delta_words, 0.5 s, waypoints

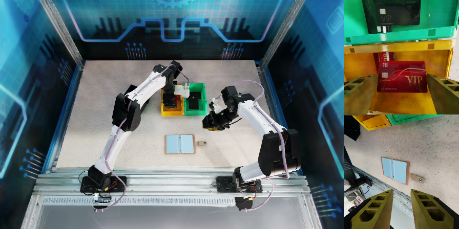R 166 823 407, -55 83 -4, 83 55 6, 29. L 7 876 609, 19 97 12, -4 13 -99, 84. Camera 942, 0 87 50, 100 -1 0

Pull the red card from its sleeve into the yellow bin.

R right 0 open 1 L left 1 down 15 away 8 tipaway 1 ccw 1 tipleft 1 open 9
